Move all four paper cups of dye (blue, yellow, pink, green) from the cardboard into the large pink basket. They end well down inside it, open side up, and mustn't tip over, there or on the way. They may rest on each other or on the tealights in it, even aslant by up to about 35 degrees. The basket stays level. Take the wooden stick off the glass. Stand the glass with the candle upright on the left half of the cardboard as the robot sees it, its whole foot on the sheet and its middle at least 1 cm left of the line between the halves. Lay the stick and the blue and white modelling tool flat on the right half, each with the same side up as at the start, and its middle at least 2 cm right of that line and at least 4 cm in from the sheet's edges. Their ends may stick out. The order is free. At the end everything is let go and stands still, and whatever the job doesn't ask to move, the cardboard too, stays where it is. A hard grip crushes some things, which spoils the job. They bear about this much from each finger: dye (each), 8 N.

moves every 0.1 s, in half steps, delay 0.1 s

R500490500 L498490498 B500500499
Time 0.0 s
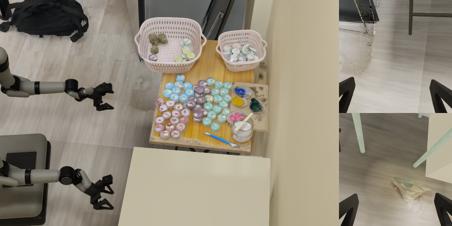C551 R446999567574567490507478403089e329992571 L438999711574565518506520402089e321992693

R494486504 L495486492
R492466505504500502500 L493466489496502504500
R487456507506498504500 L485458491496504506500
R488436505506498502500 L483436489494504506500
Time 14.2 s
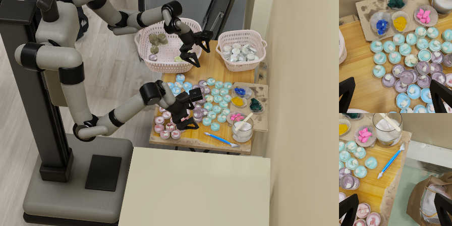C551 R533899569567574509514500401089e436895556 L545900645556577470453500412089e457891691

B520499496
B520499496
B520499496
B519500496
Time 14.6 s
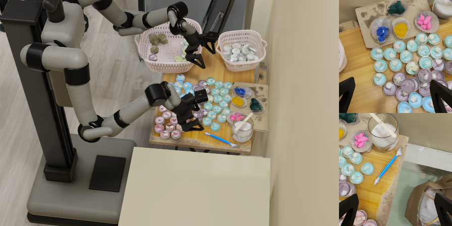C551 R538899568567574509513500401089e440895555 L550900643556577470452500412089e463891689

B519500496
B519500495
B520499496
B520499496
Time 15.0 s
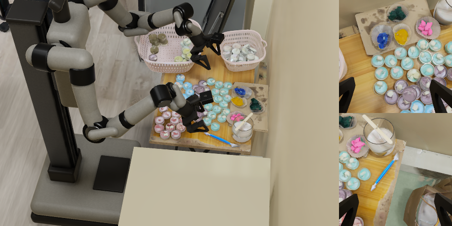C551 R542899566567574508512500401089e444895555 L555900641556577469451500413089e468891689

B520499496
B520499496
B520499496
B520499495
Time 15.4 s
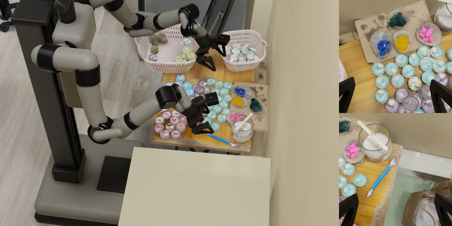C551 R547899564567574507512500401089e449895554 L560900639555577469451500413089e474891687

B520499495
B519500496
B519500496
B519500496
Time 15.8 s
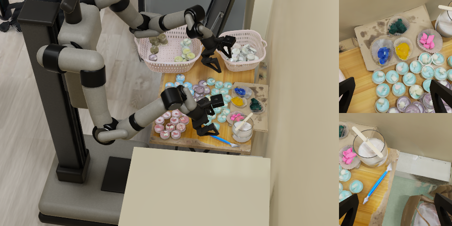C551 R552899562567574507511500401089e453895553 L565900637555577468450500413089e480891686

B519499496
B520499496
B520499496
B520499496
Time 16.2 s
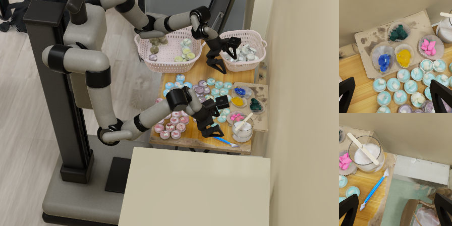C551 R556899561567574506510500400089e458895552 L570900635555577468449500414089e485891685

B520499496
B520499496
B520500495
B519500496
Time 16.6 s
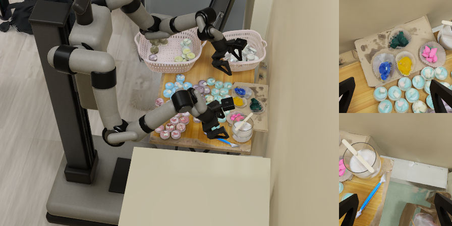C551 R561899559567574506509500400089e462895551 L576900633554577467448500414089e491891684

B519500496
B519499496
B515499497
B510499498
